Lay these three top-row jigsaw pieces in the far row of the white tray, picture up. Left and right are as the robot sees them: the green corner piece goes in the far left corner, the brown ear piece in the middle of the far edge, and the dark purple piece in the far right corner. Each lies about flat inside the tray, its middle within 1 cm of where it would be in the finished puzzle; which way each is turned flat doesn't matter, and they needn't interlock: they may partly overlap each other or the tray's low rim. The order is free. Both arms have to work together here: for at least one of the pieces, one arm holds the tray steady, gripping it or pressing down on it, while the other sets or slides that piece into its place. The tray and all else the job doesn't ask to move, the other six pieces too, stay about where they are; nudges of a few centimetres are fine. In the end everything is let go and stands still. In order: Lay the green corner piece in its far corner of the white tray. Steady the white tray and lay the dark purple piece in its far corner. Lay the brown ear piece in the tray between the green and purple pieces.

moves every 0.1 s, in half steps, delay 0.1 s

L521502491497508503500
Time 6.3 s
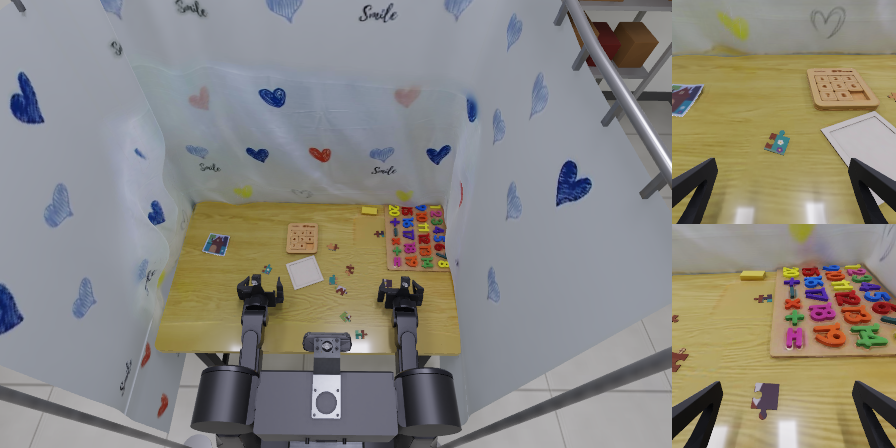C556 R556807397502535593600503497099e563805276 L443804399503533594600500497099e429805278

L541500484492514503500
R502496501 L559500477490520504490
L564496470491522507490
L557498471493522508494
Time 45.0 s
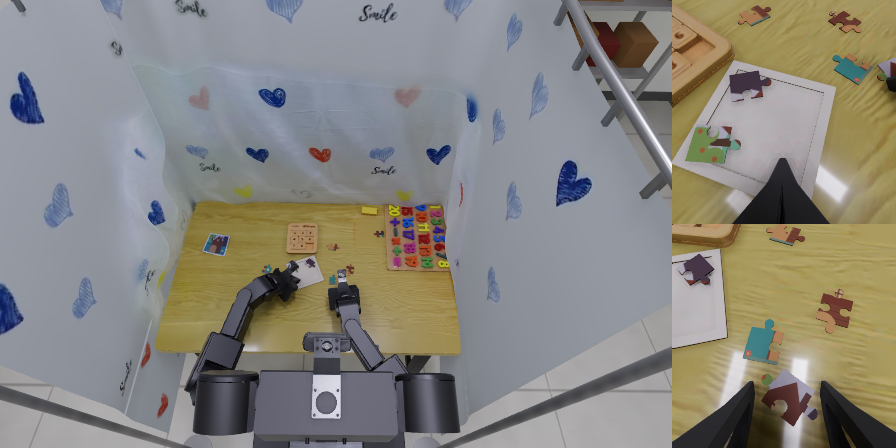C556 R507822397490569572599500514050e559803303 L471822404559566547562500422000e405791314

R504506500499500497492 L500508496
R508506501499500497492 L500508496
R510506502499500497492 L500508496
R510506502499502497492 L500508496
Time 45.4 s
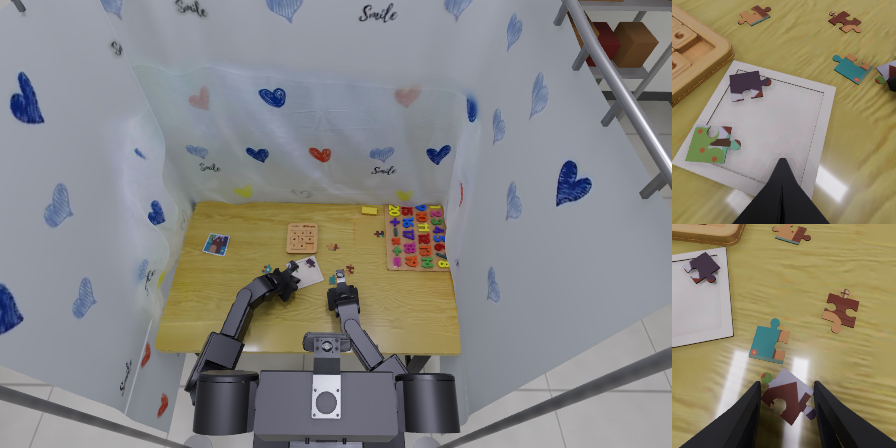C556 R506822396489569571599500516040e559803303 L471822404559566547562500422000e405791314

R510506502499502497495 L500508496
R512506503499502497495 L500508496
R512478503499502497506 L500508496
R512450503 L500508496
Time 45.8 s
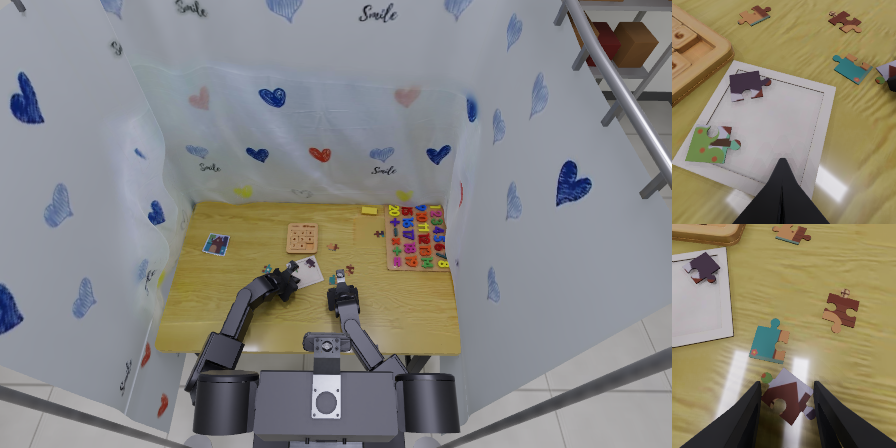C556 R506822396489570570599500516039e559803304 L471822404559566547562500422000e405791314

R508420506 L500508496
R506396511509500499500 L500508496
R505416519513498501500 L500508496
R504452521514500502500 L500508496
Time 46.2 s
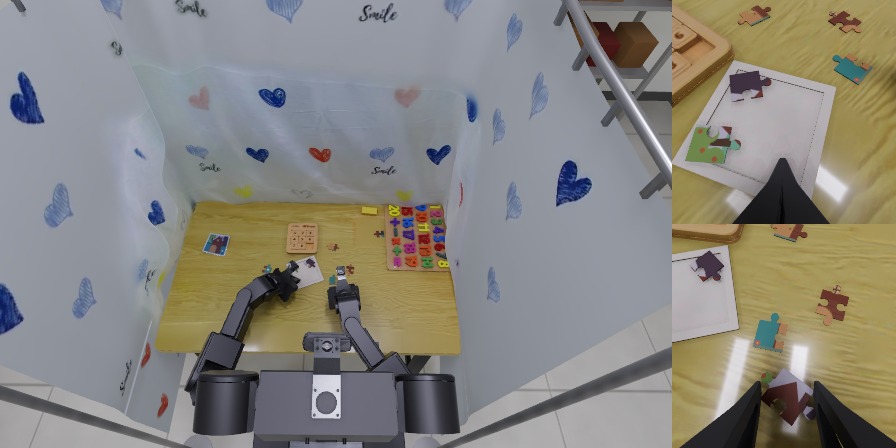C556 R507815394490574566599500515039e559803306 L471822404559566547562500422000e405791314

R506490511509500499500 L500508496
R508498507 L500508496
R509502504 L500508496
R508504501 L500508496
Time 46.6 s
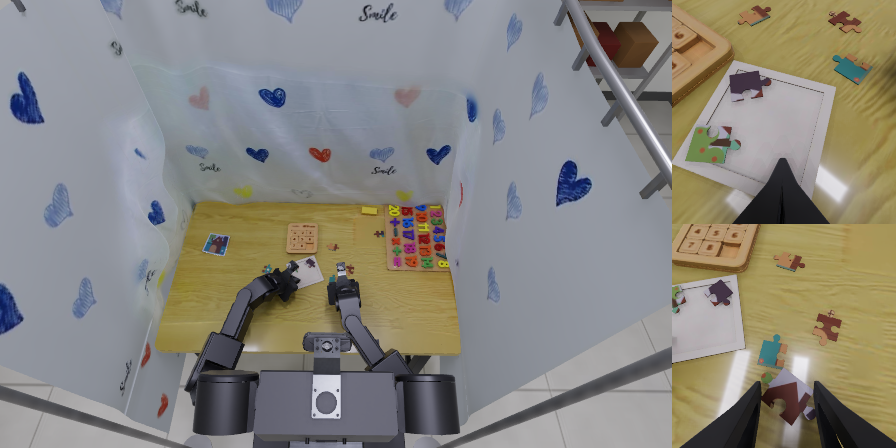C556 R506811396489570570599500515039e559803307 L471822404559566547562500422000e405791314

R507500503 L500508496
R507494503 L500508496
R507494503 L500508496
R507494503 L500508496
R507494503 L500508496
R507494503 L500508496
R507492503 L500508496
R507494503 L500508496
R507494503 L500508496
R507494503 L500508496
R507492503 L500508496
R507494503 L500508496
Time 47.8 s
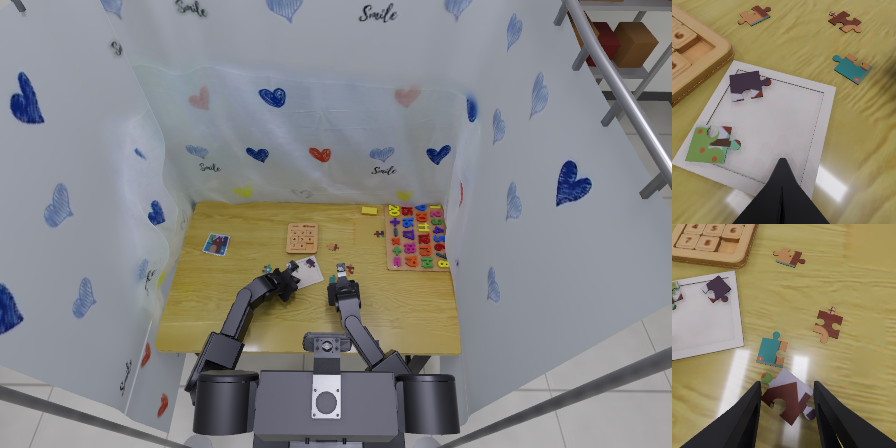C556 R506812396489571570599500515039e559803307 L471822404559566547562500422000e405791314

R505494504 L500508496
R503494503 L500508496
R503494503 L500508496
R503492503 L500508496
R497484507501492498500 L500508496
R491474511501484498500 L500508496
R481468525504474500500 L500508496
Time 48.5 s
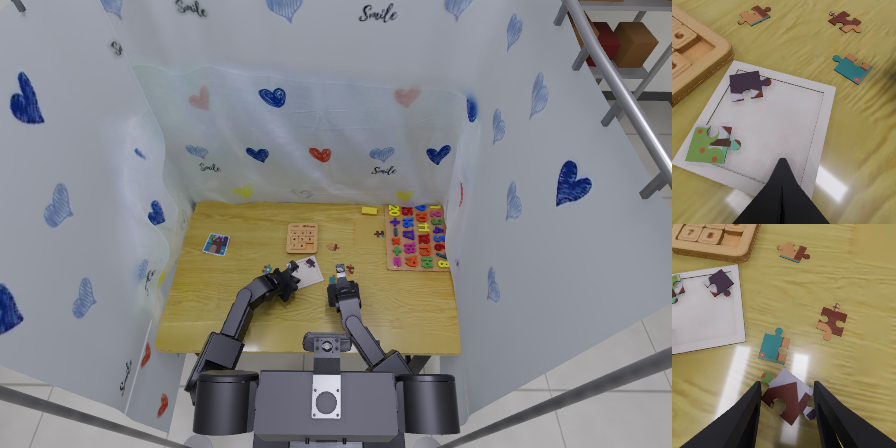C556 R506813395487572568598500519039e560802308 L471822404559566547562500422000e405791314

R471458540506468500500 L500508496
R467466543507466499500 L500508496
R467478545505466498500 L500508496
R470496542502466496500 L500508496
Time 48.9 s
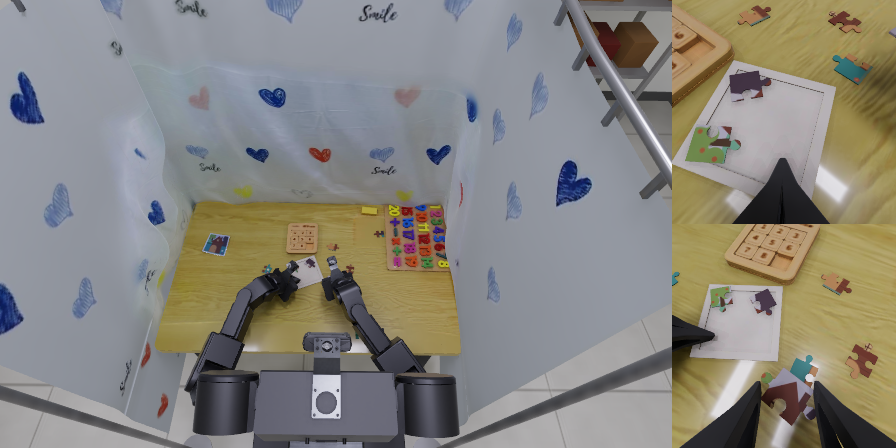C556 R497808400468571563590502543039e564798316 L471822404559566547562500422000e405791314

R471498544502466496500 L500508496
R471498544502468496500 L500508496
R471500544502468494500 L500508496
R469504544502466496500 L500508496
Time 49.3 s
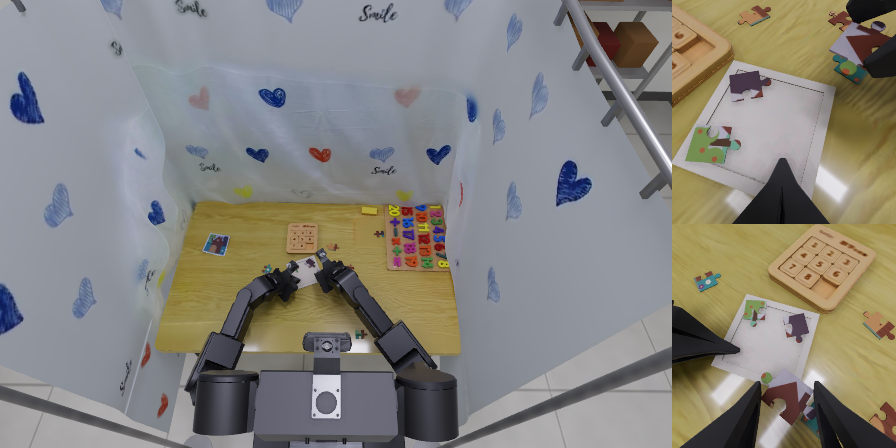C556 R488807406452570553575501566039e566792328 L471822404559566547562500422000e405791314

R471506544500468496500 L500508496
R474510548500470494500 L500508496
R468512545502468496500 L500508496
R466516542499466497500 L500508496
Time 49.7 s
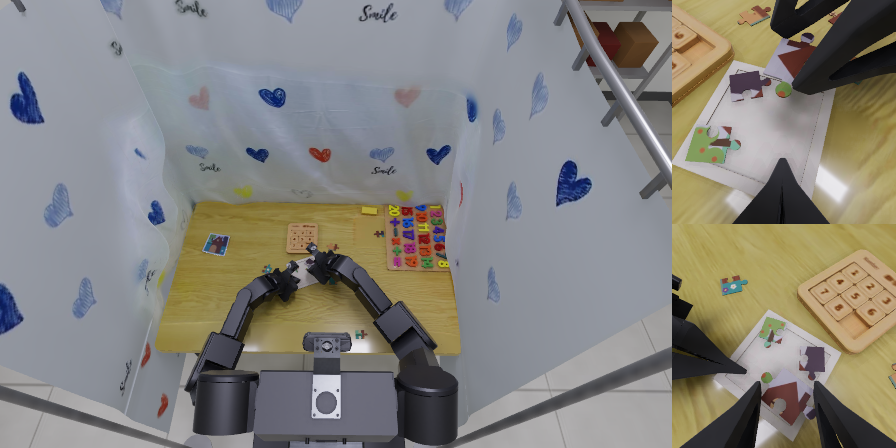C556 R481809412441570540555500583039e566784340 L471822404559566547562500422000e405791314

R460516540499466497500 L500508496
R473510530500482496500 L500508496
R482518523498490495500 L500508496
R481522516500486500500 L500508496
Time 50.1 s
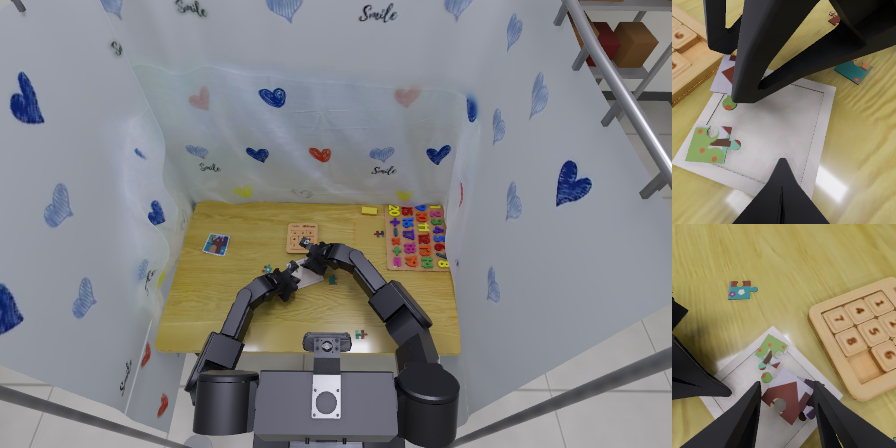C556 R475811418434570527538500592039e561774351 L471822404559566547562500422000e405791314

R479528515499486497500 L500508496
R485512522502490496500 L500508496
R489502517502494496500 L500508496
R494508510 L500508496
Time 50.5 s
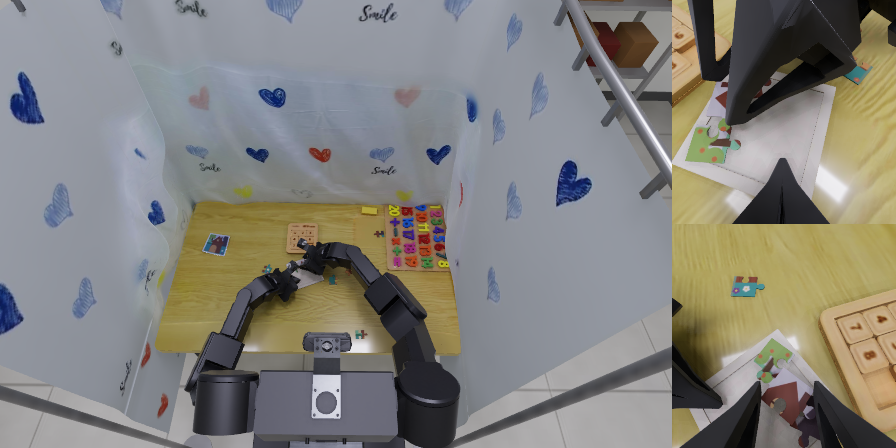C556 R472816419432570520530502595039e558770355 L471822404559566547562500422000e405791314

R493508506 L500508496
R493508506 L500508496
R491504505 L500508496
R490504504 L500508496
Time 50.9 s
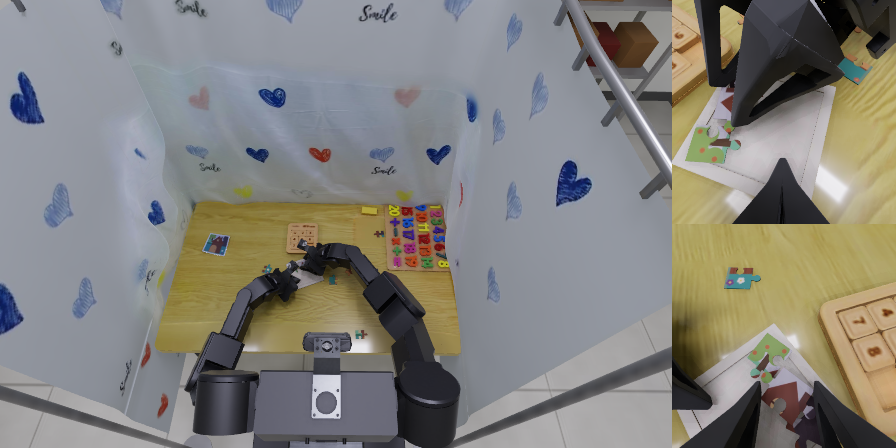C556 R473819420432571520530502595039e556769356 L471822404559566547562500422000e405791314

R491504505 L500508496
R491498505 L500508496
R492494503 L500508496
R492494503 L500508496
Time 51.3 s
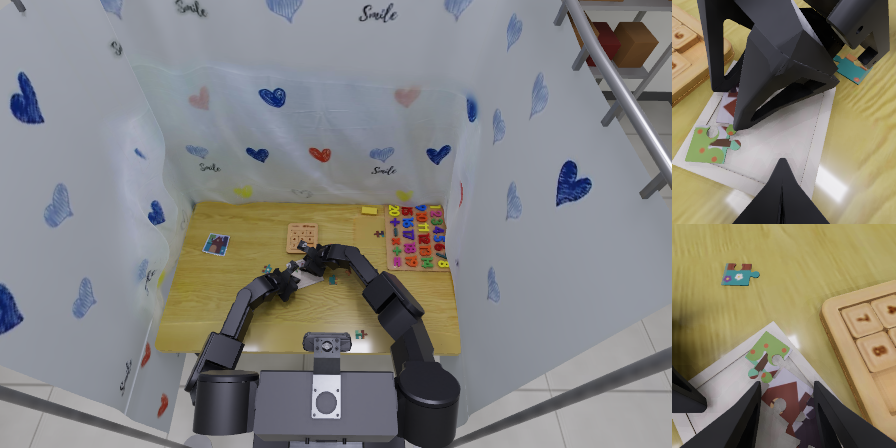C556 R472821420432570520530502595039e556769356 L471822404559566547562500422000e405791314

R492494503 L500508496
R492494503 L500508496
R492494503 L500508496
R492494503 L500508496
R492494503 L500508496
R492494503 L500508496
R496494505 L500508496
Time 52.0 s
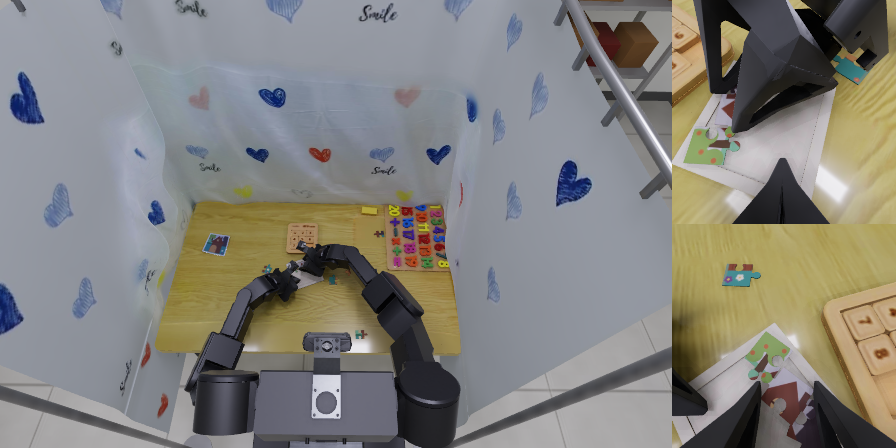C556 R472821420432571520529501596039e555769356 L471822404559566547562500422000e405791314

R498494504 L500508496
R499496502 L500508496
R499496502 L500508496
R499496502 L500508496
R499496502 L500508496
R499496502 L500508496
R499496502 L500508496
R499496502 L500508496
R499496502 L500508496
L500508496
L500508496
L500508496
R500500500500502500514 L500508496
R500500500500502500513 L500508496
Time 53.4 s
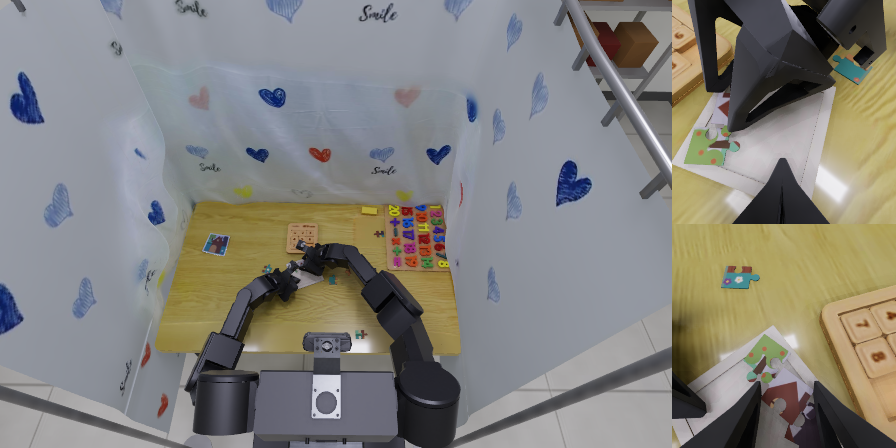C556 R472820420432571520529501596039e555768357 L471822404559566547562500422000e405791314

R498500499499500502509 L500508496
L500508496
L500508496
L500508496
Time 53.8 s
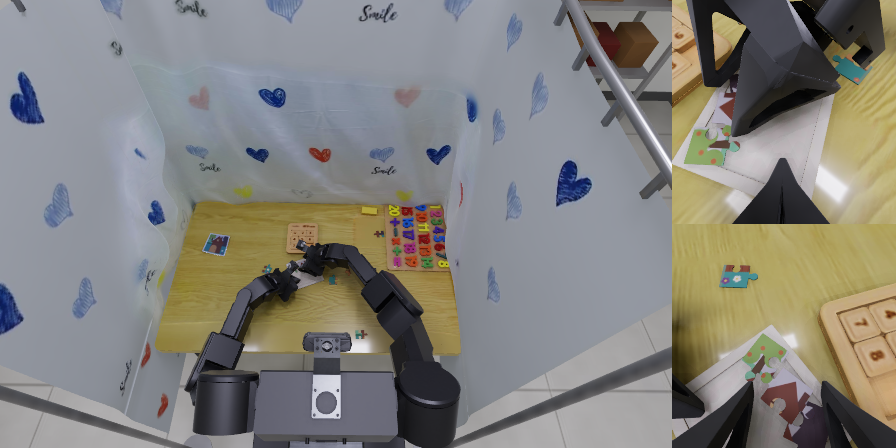C556 R472820420433571521530500595051e555768357 L471822404559566547562500422000e405791314

R498472499 L500508496
R499448497 L500508496
R503418499504500510500 L504468500506500490500
R520412499507500514500 L511426505518500477500
R541438500505502513500 L508400506522500472500
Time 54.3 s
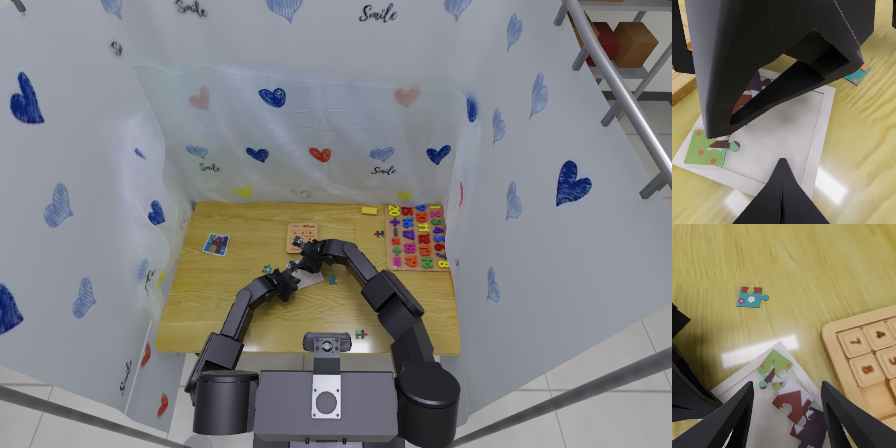C556 R470810419432570520528500596051e557768356 L472821403561563548562499422000e405792313

R543464496503504510500 L501388513524500478500
R534486486500502506500 L496394516522500483500
R522494489 L492426510515500491500
R519500495 L484440502512500496500
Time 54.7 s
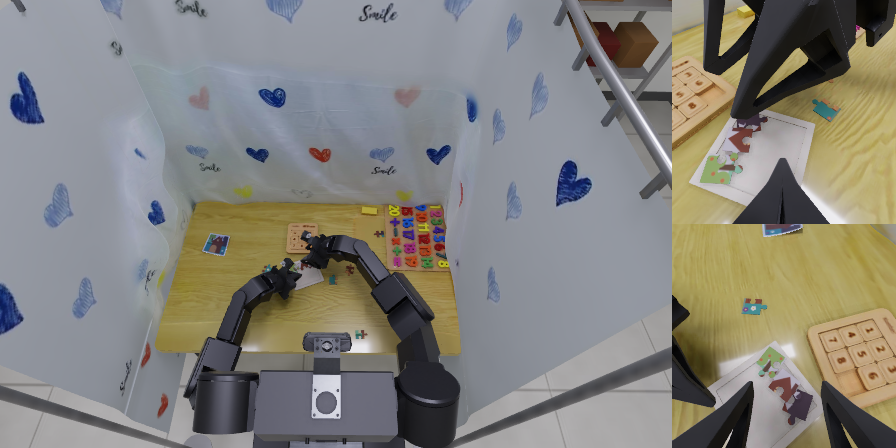C556 R475802419428566522529499596051e563770354 L474808403569550552562497422000e404792310

R519506497 L479442498510500497500
R519510497498502504500 L477442497509498499500
R519514497 L480444501510498497500
R519512497 L491452501508500497500
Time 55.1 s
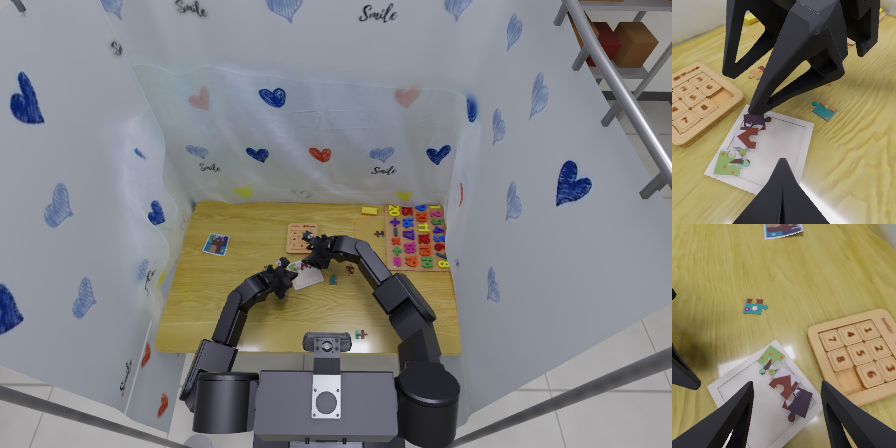C556 R476802419428565523528498596051e564770353 L471804401568550553562498422000e402791308

R518510499 L488466502507500499500
R515508500 L490472504508500497500
R515508500 L486478503508500497500
R515508500 L484482502507500499500
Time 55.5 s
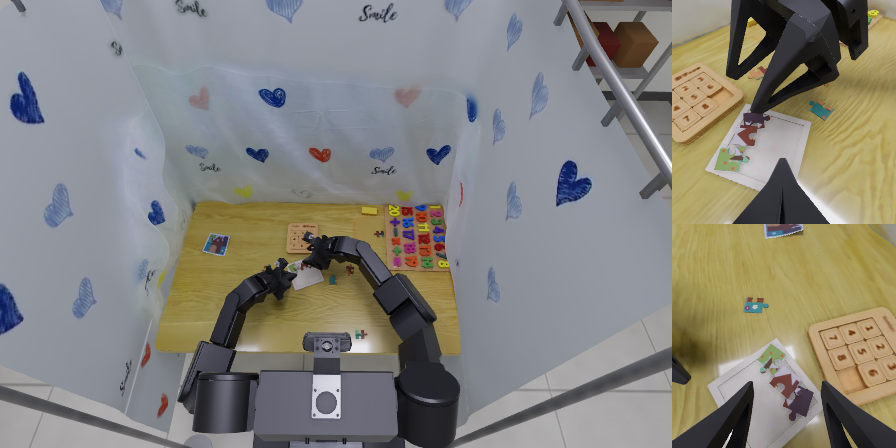C556 R476802418427565522528499596051e565770353 L470803400569550553562497422000e401791307

R515508500 L482484501506500500500
R515508500 L485480505507498499500
R515508500 L487476510507498499500
R512506498 L491474511506498500500
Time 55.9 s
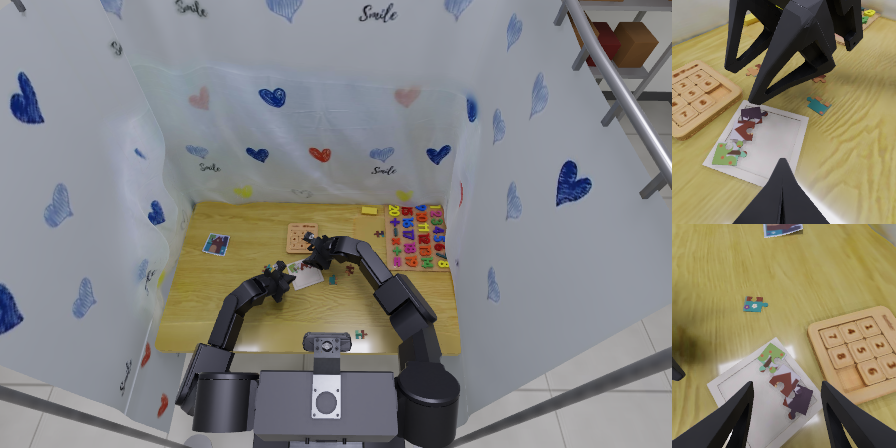C556 R477803419428565523529499596051e565770353 L469805398570549553562497421000e400791306

R505502498 L491474511506498500500
L493472512509500499500
L493472512509500499500
L491474511506498500500
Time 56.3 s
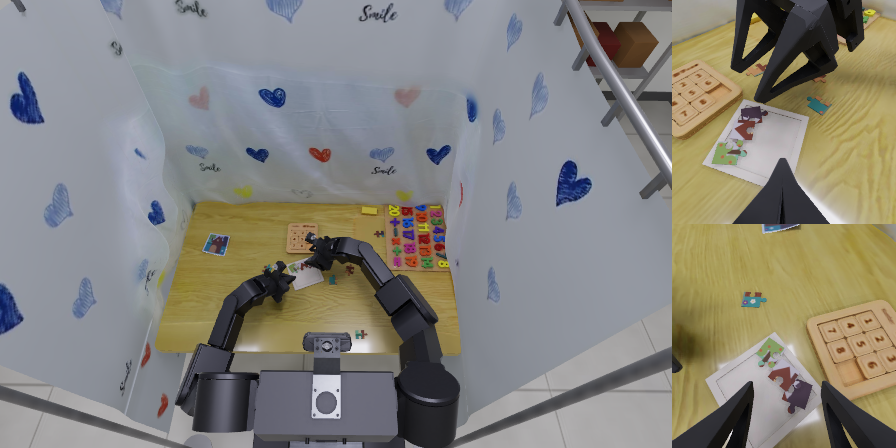C556 R478804418428565523529499596051e566771352 L469805398570549553562497421000e400791305

L491474511506498500500
L493472512507500499500
L493472512507500499500
L491472511507498499500
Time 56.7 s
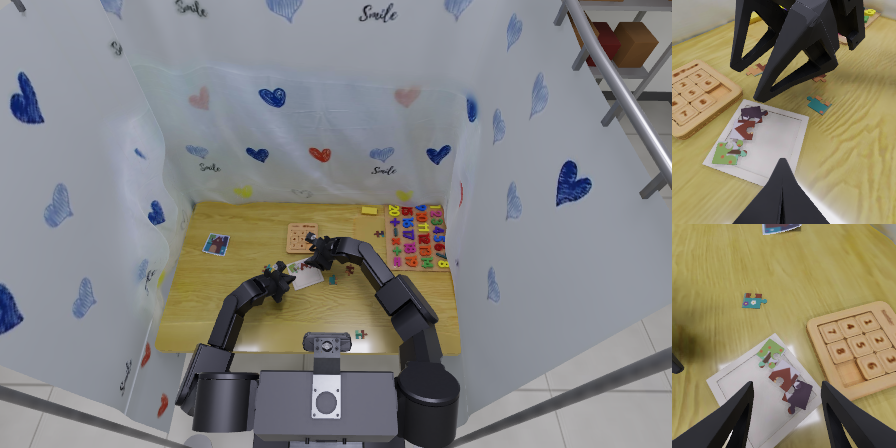C556 R478803418428565523529499596051e566771352 L469805398570549553562497421000e400791305

L490472513506498500500
L491472511506498500500
L493472512507500499500
L493472512507500499500
L493472512507498499500
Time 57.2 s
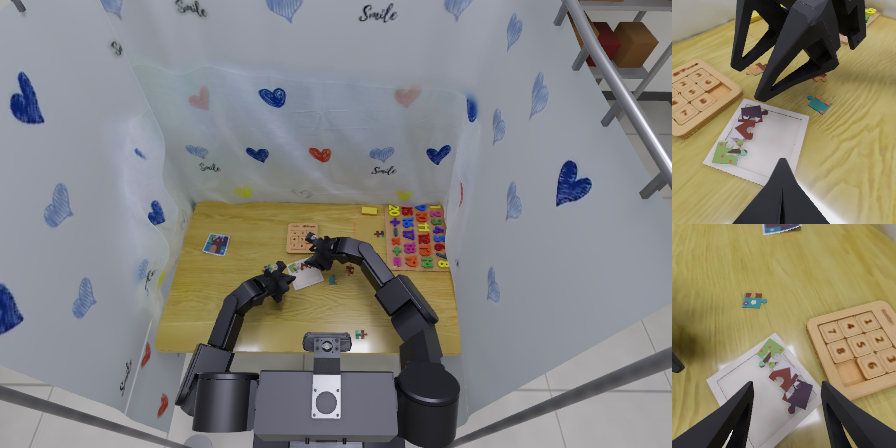C556 R478803418427565523529499596051e566771352 L469805398569549553562497421000e400791305

L492472514507498499500
L493472512507500499500
L493472512507500499500
L491472511507498499500
L490472513507498499500
L491472511506498500500
L491474511506498500500
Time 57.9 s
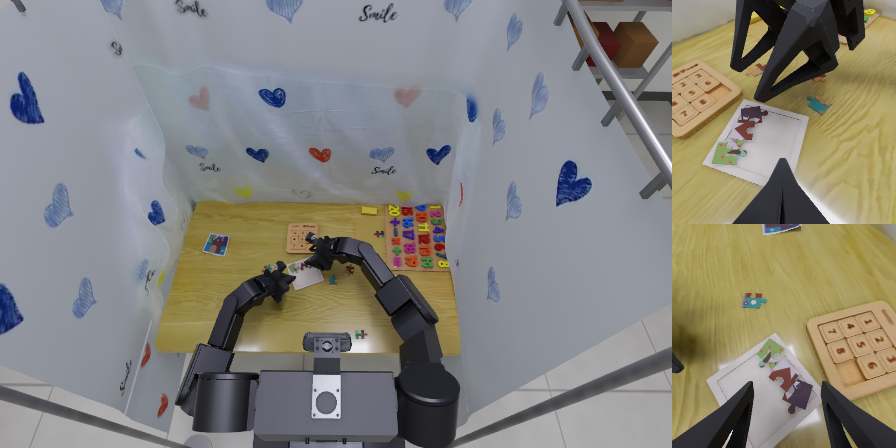C556 R478803418427565523529499596051e566771352 L469805398569549553562497421000e400791305

L493472512507500499500
L493472512507500499500
L493472512507500499500
L493472512507498499500
